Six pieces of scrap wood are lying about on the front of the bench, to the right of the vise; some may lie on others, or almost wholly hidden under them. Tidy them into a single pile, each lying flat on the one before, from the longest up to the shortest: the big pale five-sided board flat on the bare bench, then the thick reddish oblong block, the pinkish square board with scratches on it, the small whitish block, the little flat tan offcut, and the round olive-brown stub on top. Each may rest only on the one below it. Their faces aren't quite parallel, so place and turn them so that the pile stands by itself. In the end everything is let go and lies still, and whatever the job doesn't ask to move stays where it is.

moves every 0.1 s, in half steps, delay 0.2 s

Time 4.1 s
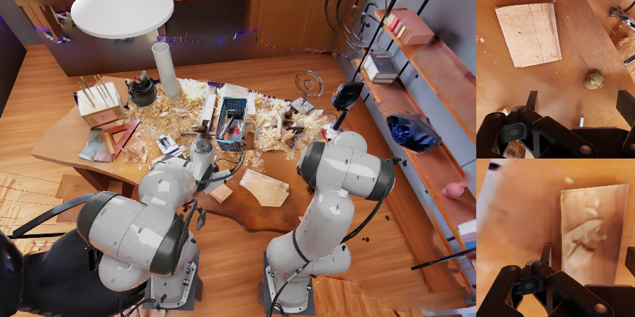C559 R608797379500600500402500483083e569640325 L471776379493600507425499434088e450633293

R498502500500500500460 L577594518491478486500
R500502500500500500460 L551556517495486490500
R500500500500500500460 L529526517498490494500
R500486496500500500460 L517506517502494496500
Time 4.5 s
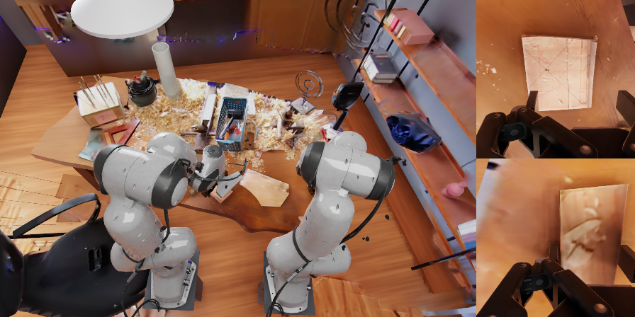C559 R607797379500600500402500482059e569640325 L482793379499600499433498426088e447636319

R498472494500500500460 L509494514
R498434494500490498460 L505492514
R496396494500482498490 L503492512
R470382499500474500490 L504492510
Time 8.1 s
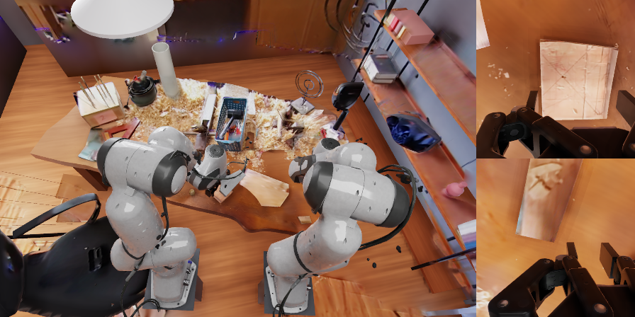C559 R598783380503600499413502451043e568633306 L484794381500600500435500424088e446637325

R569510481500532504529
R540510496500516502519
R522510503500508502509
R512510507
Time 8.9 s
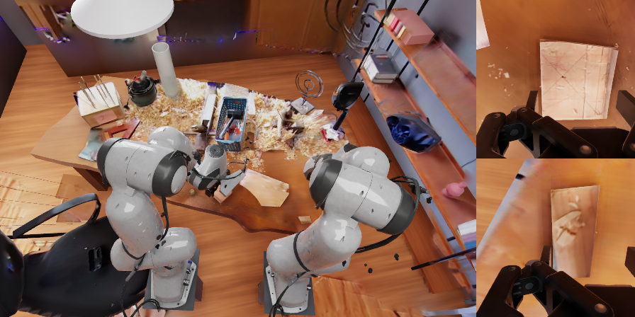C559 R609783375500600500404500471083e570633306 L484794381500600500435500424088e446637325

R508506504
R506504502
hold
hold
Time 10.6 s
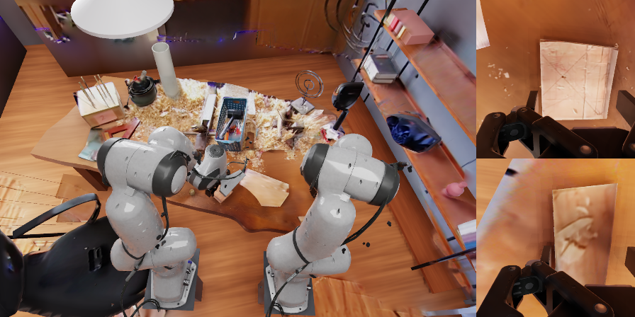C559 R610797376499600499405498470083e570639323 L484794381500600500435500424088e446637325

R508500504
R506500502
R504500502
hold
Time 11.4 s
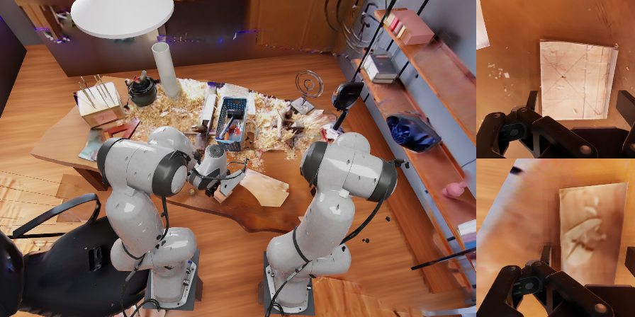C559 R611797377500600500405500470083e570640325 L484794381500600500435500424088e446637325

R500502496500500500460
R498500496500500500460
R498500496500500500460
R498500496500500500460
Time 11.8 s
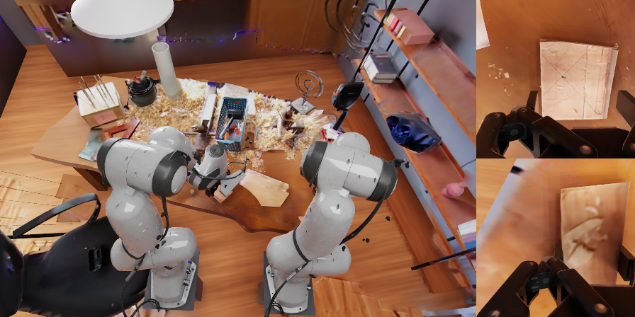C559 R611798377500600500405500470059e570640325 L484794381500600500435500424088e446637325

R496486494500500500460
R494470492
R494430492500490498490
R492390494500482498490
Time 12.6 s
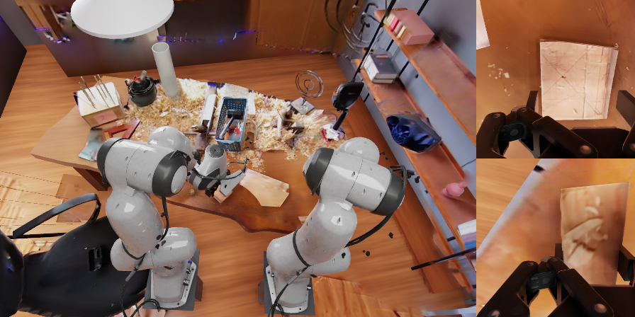C559 R611786378503600500410503457059e570635313 L484794381500600500435500424088e446637325

R327502511496424496490
R313520515496412494490
R315526523498406492490
R321528525500406490490
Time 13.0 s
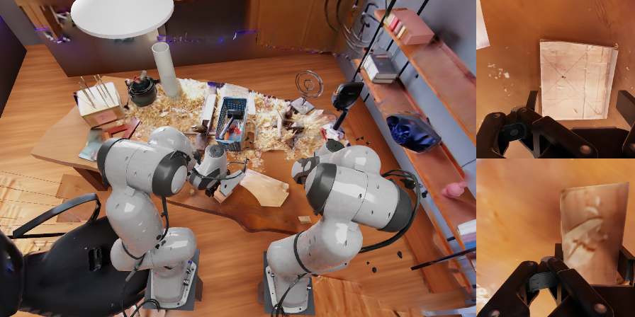C559 R589783380504600500430503429059e567633305 L484794381500600500435500424088e446637325

R339528526502420490490
R353530527502434492490
R393524521500454494490
R425518520500470494490
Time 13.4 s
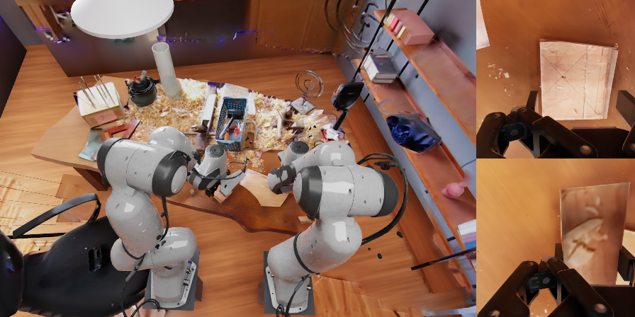C559 R561787384507600504466506406059e561634309 L484794381500600500435500424088e446637325

R465510520500484496490
R489502519502492496490
R501498518
R503496516
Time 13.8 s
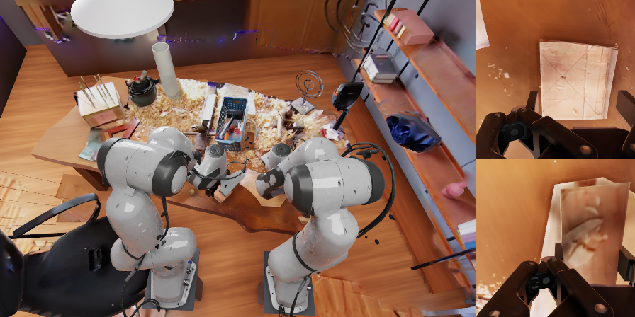C559 R552790384507600504477506403059e557635313 L484794381500600500435500424088e446637325

R503496514
R503496514
R503498512
R504498508
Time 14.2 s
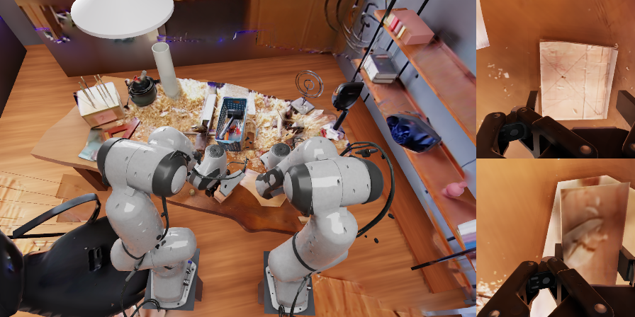C559 R552790385507600505479507402059e557635313 L484794381500600500435500424088e446637325

hold
hold
R498500496
R498500496
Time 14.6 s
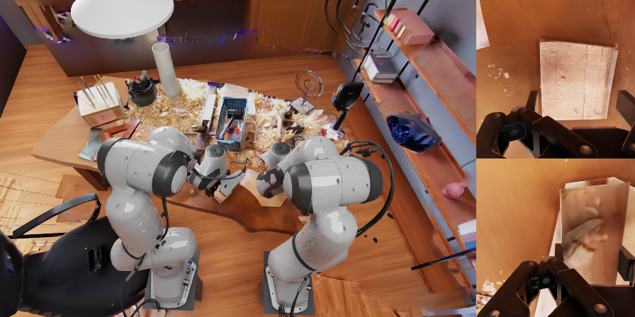C559 R552790386508599506479507403059e557635314 L484794381500600500435500424088e446637325

hold
hold
hold
hold
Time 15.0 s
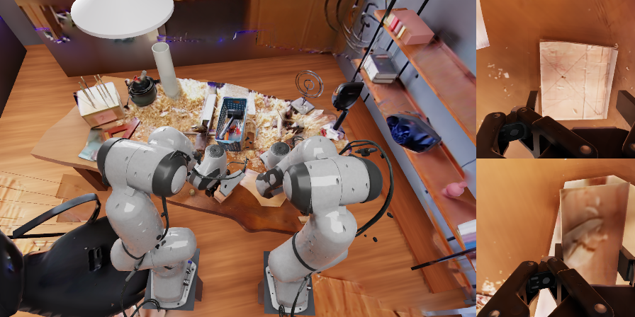C559 R552790386508599506478507403059e557635314 L484794381500600500435500424088e446637325

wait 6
R502510504 L502508502
R504520508500502500490 L504516504
R504526504 L502524500
R504532500 L502532494
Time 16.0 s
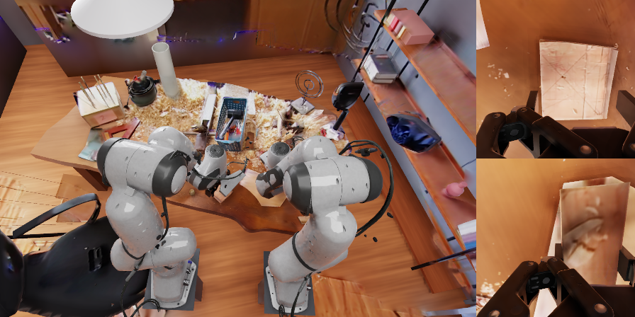C559 R552790386509600505478507403059e557635315 L484794381500600500435500424088e446638325

R502526502 L504528494
R500520506 L504522494
R500512510506502502490 L504514498
R499508512506502502490 L504510502
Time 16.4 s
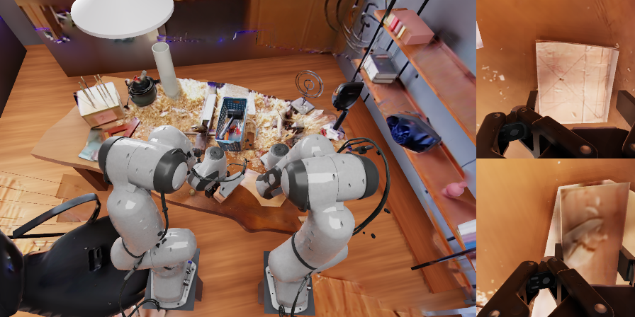C559 R553793384509600503478505403059e556636317 L484797380500600500435500424088e446639327

R499506512506502502490 L504508502
R497506512 L504508502
R498506508 L504506502
R500506504 L504506502
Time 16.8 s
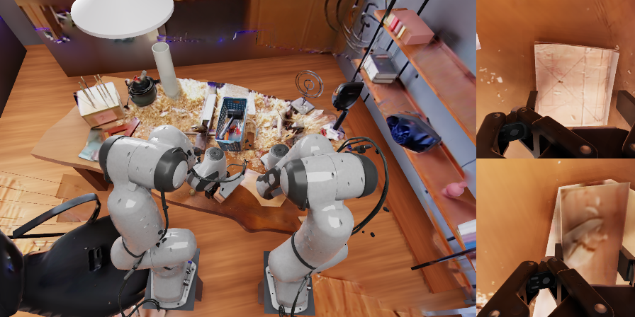C559 R553793385509600504477506403059e556636318 L484797380500600500435500424088e446639328

R500504502502500500524 L504510506
R502500500500500500524 L504516508
R502496500500500500524 L504516506
R500494500500500500516 L504512504
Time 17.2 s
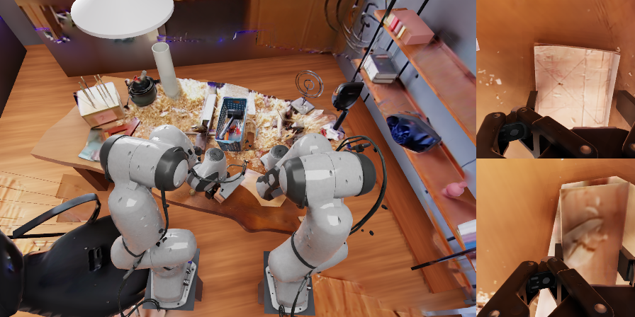C559 R553794386509599505477507403066e555637319 L484799380500600500435500424088e446640330

R500486494500500500506 L504506502
R500480490 L502500504
R501456484498506500500 L502498506
R503432480498512500500 L502498506
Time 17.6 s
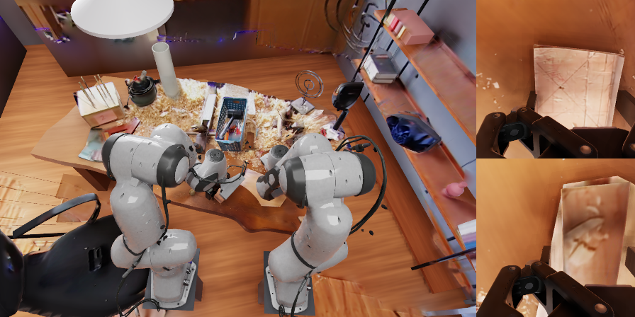C559 R553794386509599506477508403083e556636318 L484800380500600500435500424088e446641332

R520422459494544496500 L502498506
R537420440492574494500 L500498504
R550440422490598492500
R558460413488612491500
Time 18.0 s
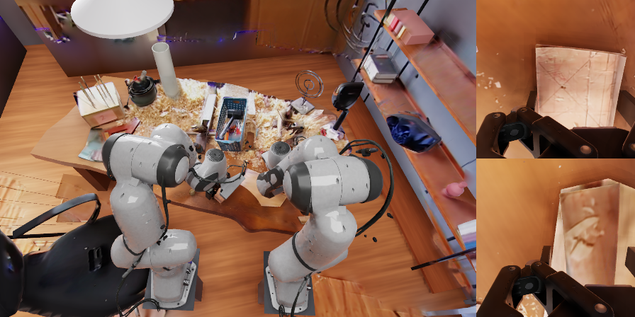C559 R554787385511599503461507408083e558634312 L484800380501600500435500424088e446641332

R558480411484620493494 L498500500498500500460
R556492415482624493494 L498500500498500500460
R548498420482626497493 L498500500498500500460
R542500424480626501500 L498500498498500500460
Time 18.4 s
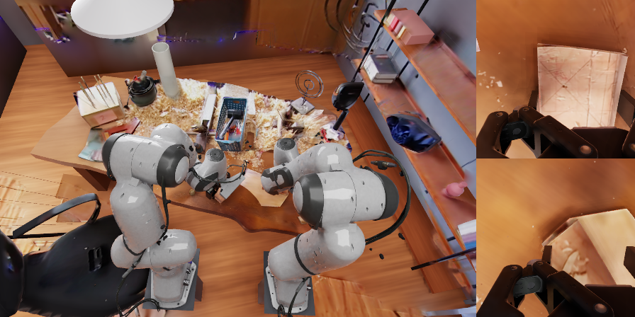C559 R564784376514599491417506445076e562632304 L484800381501600500435501424082e446641332

R538498430480626505493 L496486496498500500460
R535498432480626507500 L496470492498500500460
R535498436482626509493 L514446497
R533500438481626511500 L528420501
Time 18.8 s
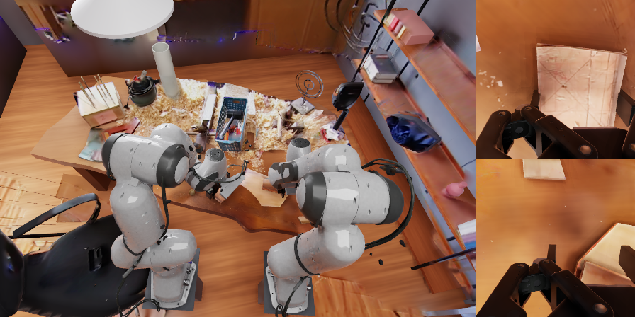C559 R571785367503598478400504506068e564632303 L485800380501600499436500423082e446640330

R531502435483626515492 L571418514506504504490
R529504433485626519500 L607424521508504504490
R532504427487626521495 L643446525510502502490
R532504425491626522500 L669466524508500500490
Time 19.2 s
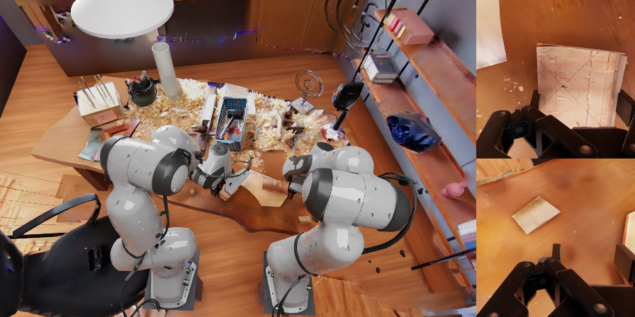C559 R579786360484596477424503564060e567632302 L494791382502600500435501424082e448638326

R532502427495614522500 L683482525506500500490
R527500431499600520500 L687494529504498500490
R514496451503572516500 L675504533502498498490
R502494466505550512500 L660510536
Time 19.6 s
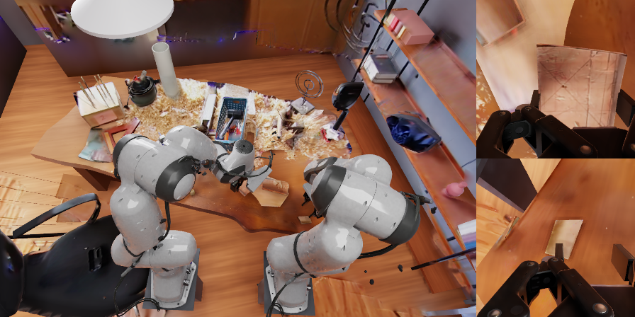C559 R589788349466593487472503596058e571632299 L520785385503600505435506425082e454640328

R487492485506528508500 L621514532
R478492497506516506500 L589514528500498502490
R476492503506508504500 L549512522
R476492505506506504500 L521508517
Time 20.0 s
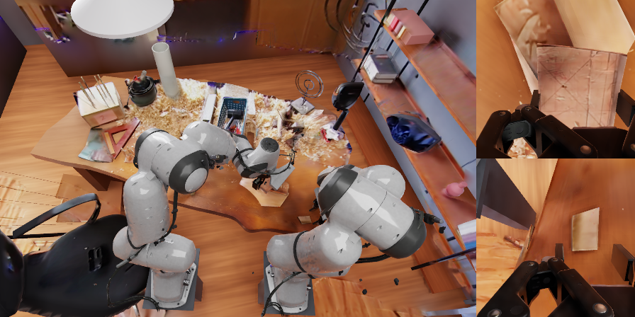C559 R592789344461592494491502600058e573632296 L541785387505600505435507424082e461645335

R476492505506506504500 L505504514
R476490505506504506500 L498502510
R478492505504504504500 L498500508
R484492503 L498500506
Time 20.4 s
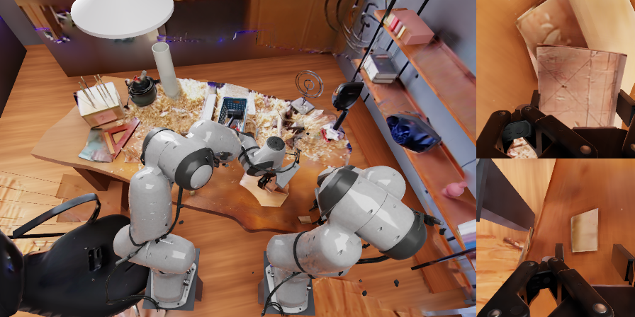C559 R591788344461592496493502600058e572632295 L544786389505600504435506424082e463648338

R490496502
R496498500
hold
hold
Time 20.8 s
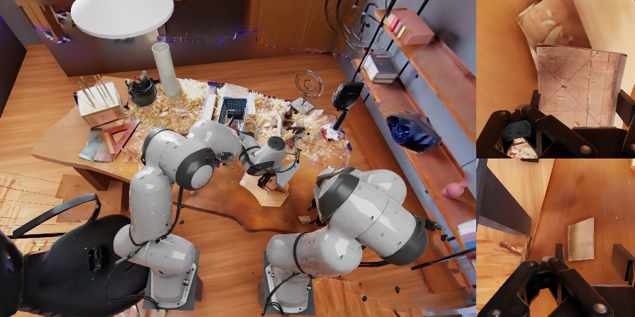C559 R589787345460591498494499600058e572632293 L544786390503600505435506424082e464648338

hold
hold
hold
hold
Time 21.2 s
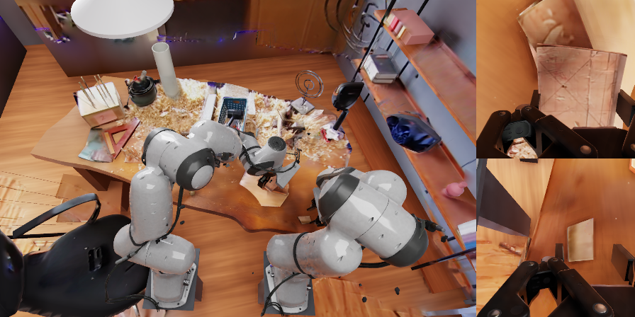C559 R589787345460591498494499600058e572632292 L544786390503600505435506424082e464648338

L500510500502500500490
L502520500
L500528496
L502530494
L506522496
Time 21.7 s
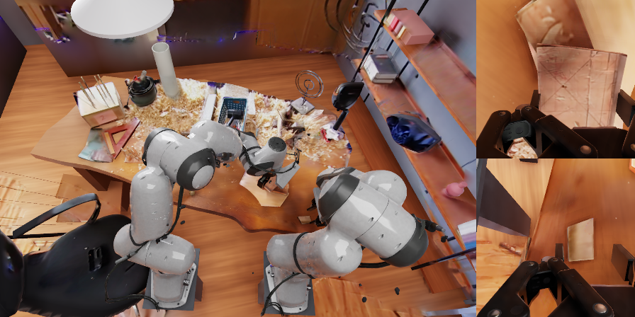C559 R589787345460591498494500600058e572632292 L543788390502600506435506424082e464649338

L508512500
L508506502
L508502502
L508502502
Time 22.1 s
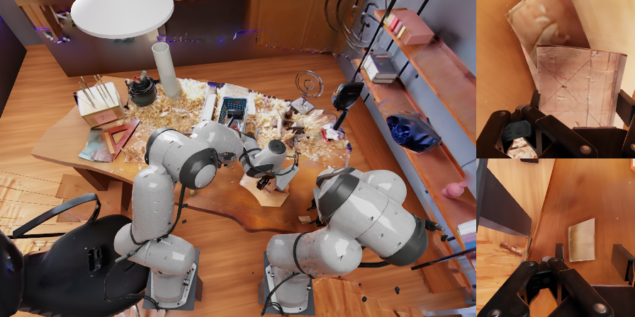C559 R589788345460591498494500600058e572632293 L543790389501600506435505424082e465650339

L508502500
L506502500
L504502498
L502502498502500500514
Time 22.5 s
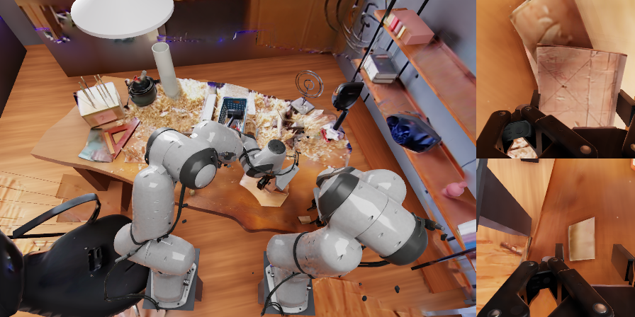C559 R589788345460592497494500600058e572632293 L544790390502600506435506424082e465650339

L500502498500500500507
L498500496500500500507
hold
L494484496
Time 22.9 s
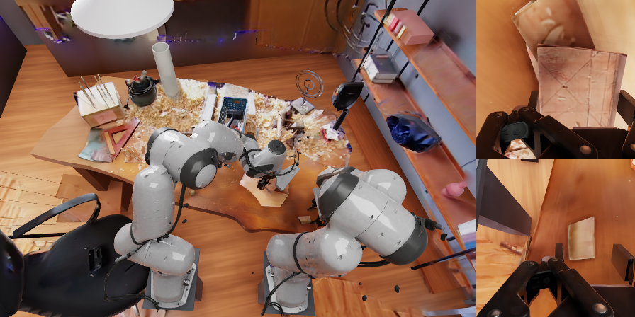C559 R590788345460592497494500600058e572632293 L544790390503600507435507424089e465650339

L492472494
L480444499500504502500
L468416502500508502500
L429416521498522502500
L388428537496534504500
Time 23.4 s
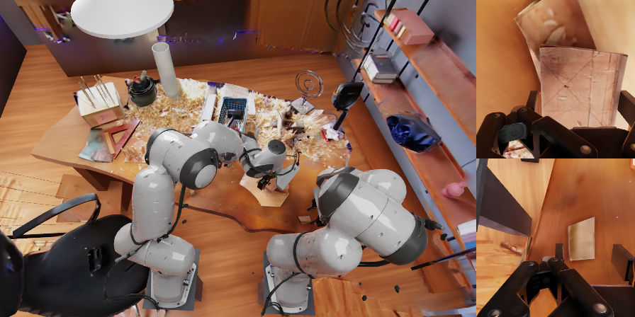C559 R589788345460591497494500600058e572632293 L545787391504600507435508424089e464648338

L349460551496552506494
L329486558494564508494
L325504557492576508491
L333510556492582506495
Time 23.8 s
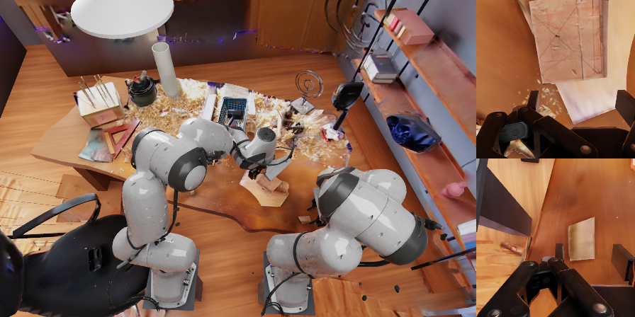C559 R589788345460591497494500600058e572632293 L528780401504600507421507439082e456644335

L341510554492586504491
L347510555492588504495
L353512557492584504492
L355516557492582504500
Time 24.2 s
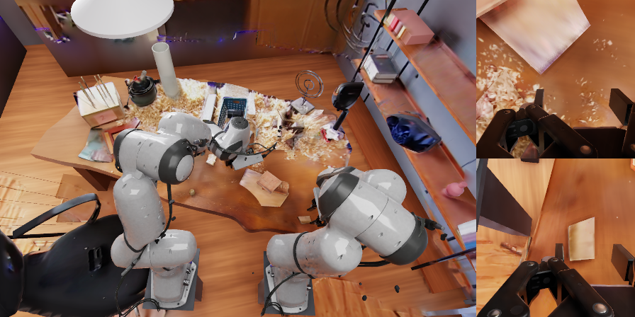C559 R589788345460591497494500600058e572632293 L502783413502600504403503475072e447644337

L369518556492568504495
L381516558492558504500
L412512548492540502500
L438510535494528502500
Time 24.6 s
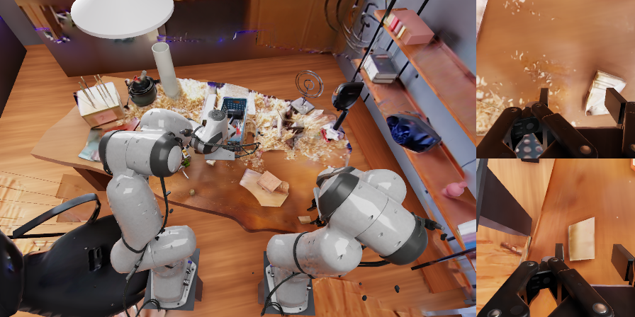C559 R589788345460591497494500600058e572632293 L480785421500600503400500509067e439645340

L469506520494518500500
L488502507494514502500
L496498502494510502500
L496496500494508502500
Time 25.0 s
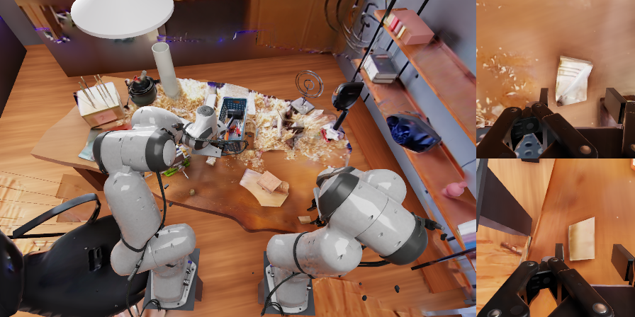C559 R589788345460591497494500600058e572632293 L473787426501600502402500518067e435647342

L496494500494506502500
L498496498496506502500
L500496500496506500500
hold
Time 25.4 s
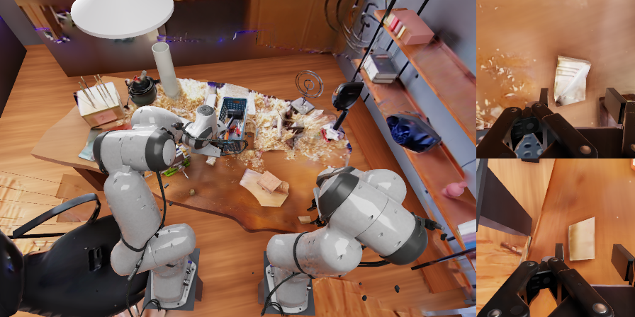C559 R589788345460591497494500600058e572632293 L473787426500600501402499520067e435647343

hold
hold
hold
hold
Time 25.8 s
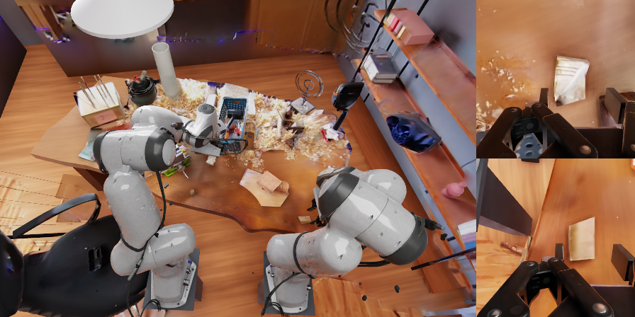C559 R589788345460591497494500600058e572632293 L473786426499600500402499522067e435648343

hold
hold
hold
hold
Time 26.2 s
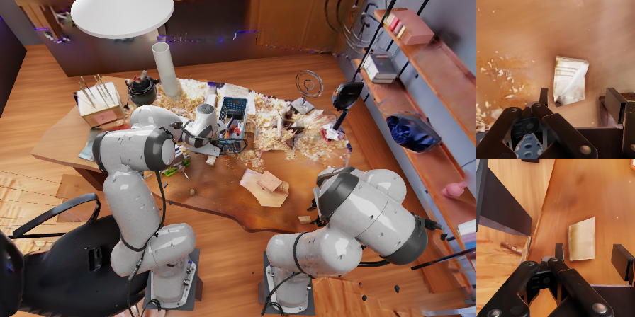C559 R589788345460591497494500600058e572632293 L473787426500600500402500522067e434648344

L504514500
L506528502
L506554500
L504576500
L504566504
L502546508
L501524512506498502500
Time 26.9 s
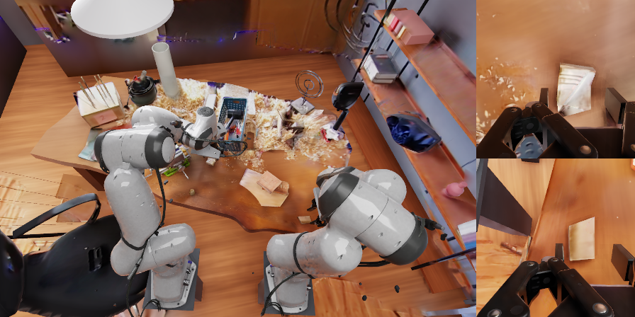C559 R589788345460591497494500600058e572632293 L473794424501600497403502523067e434650346

L499508514506498504500
L497502514506498504500
L497502512506498504500
L500502508506498504500
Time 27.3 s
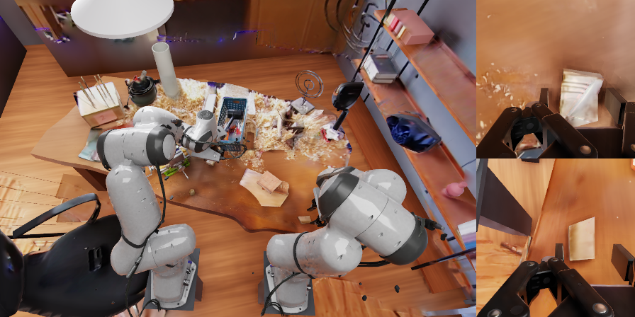C559 R589788345460591497494500600058e572632293 L474797425502600497403503523067e434653349

L500502504
hold
hold
L496500498500498500460
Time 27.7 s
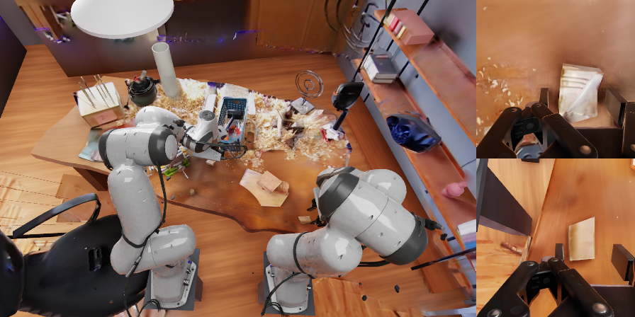C559 R589788345460591497494500600058e572632293 L474797426500600499402500522067e435653349

L496500498500500500460
L498500498500500500460
L500500496500500500460
L500486494500500500460
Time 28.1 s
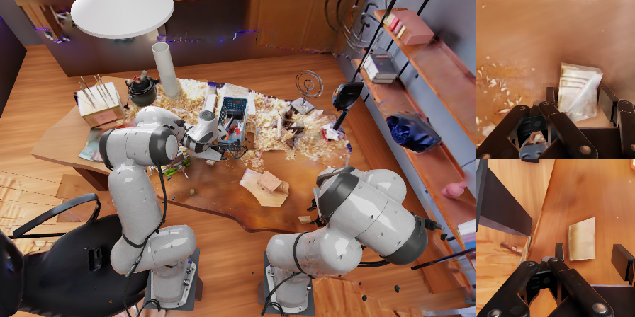C559 R589788345460591497494500600058e572632293 L473797426500600500402500521046e435653349

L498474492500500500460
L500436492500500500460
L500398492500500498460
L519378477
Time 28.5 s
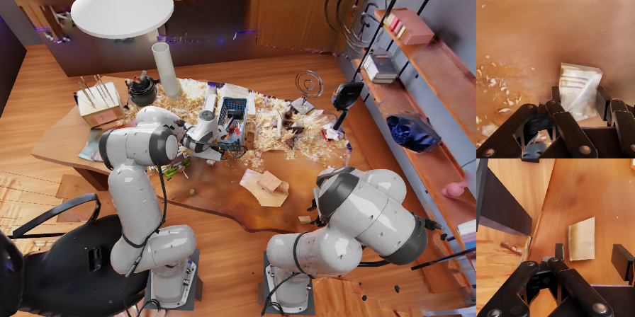C559 R589788345460591497494500600058e572632293 L474796427500600500402500521044e435651347

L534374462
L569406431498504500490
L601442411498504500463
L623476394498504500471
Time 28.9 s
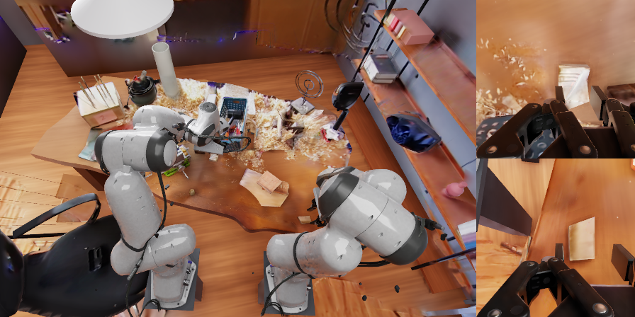C559 R589788345460591497494500600058e572632293 L480780427502600503402501520029e438646341

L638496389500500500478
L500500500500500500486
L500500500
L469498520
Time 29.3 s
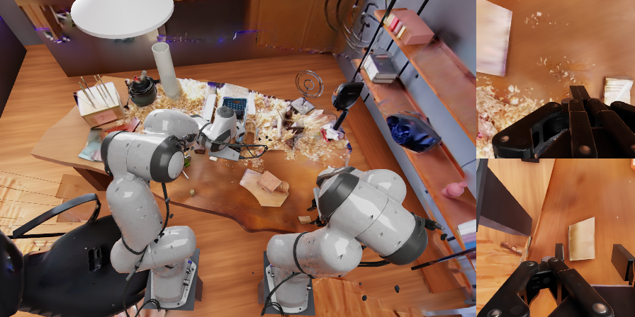C559 R589788345460591497494500600058e572632293 L498778415501600503403501523000e443642335

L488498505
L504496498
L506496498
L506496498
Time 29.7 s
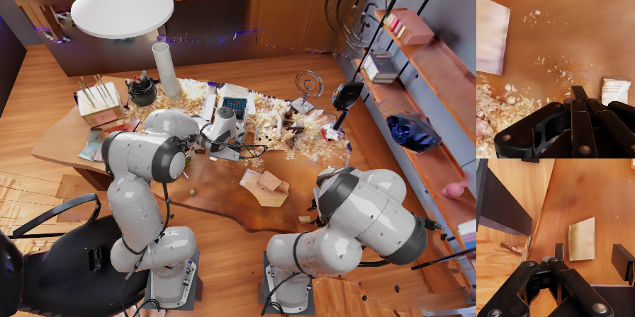C559 R589788345460591497494500600058e572632293 L494778417501600503402500520000e443642335

L498500504500504498527
L488506509502502498527
L461518526512496497540
L434532543520492495540
L413544550528486495540
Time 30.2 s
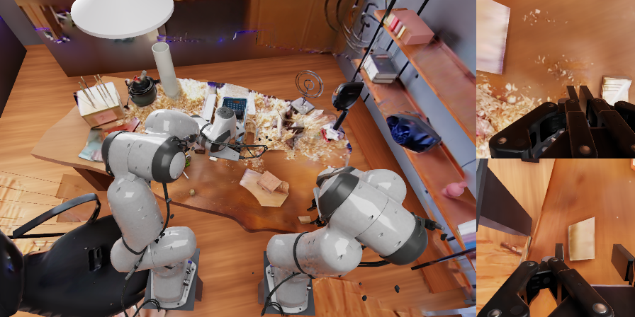C559 R589788345460591497494500600058e572632293 L493778419501600505402500520019e443643336

L406552547530482495535
L428546533522484495526
L453536520514488497518
L480522507506494496509
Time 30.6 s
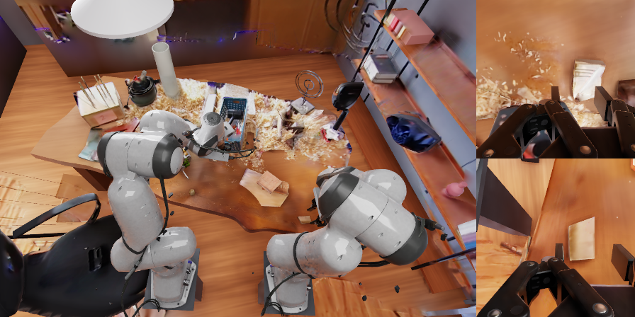C559 R589788345460591497494500600058e572632293 L479784428503598521401499515054e441644337

L496512502
L502506498
L500506496
L500506496
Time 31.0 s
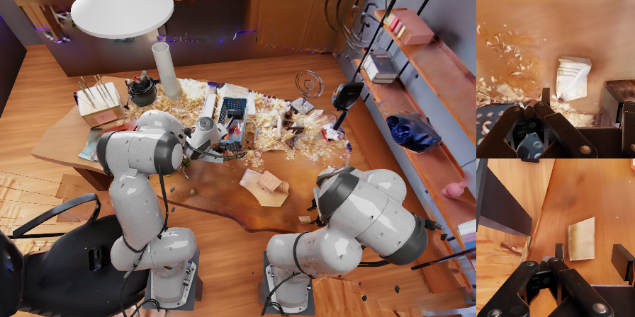C559 R589788345460591497494500600058e572632293 L477786429504597524401500513064e440645339

L498506496
L498506496
L498506496
L500504496
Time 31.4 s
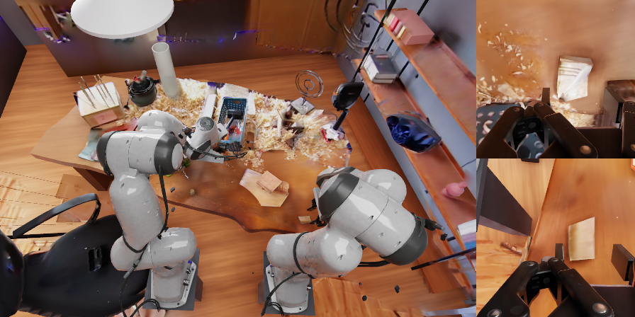C559 R589788345460591497494500600058e572632293 L477786429503597524401500513064e440645339

hold
hold
hold
hold
